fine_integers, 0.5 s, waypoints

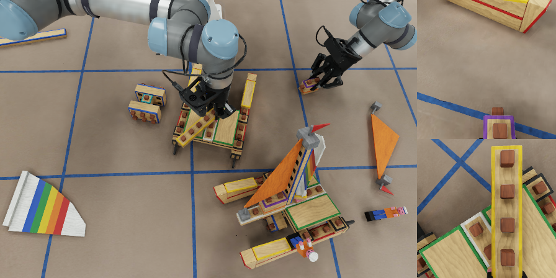R 444 63 97, 1 2 -100, -74 -67 -2, 32. L 299 430 33, 14 -48 -86, -96 -27 -1, 32. Camera 851 -9 816, -41 6 -91, 5 100 5
44379,6308,9695,-28481,12691,-7,3150,29857,43019,3319,22041,-16733,5990,3198

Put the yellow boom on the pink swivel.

44218,6374,9615,-27367,14947,-45,3,29853,43023,3339,22047,-16729,5985,26
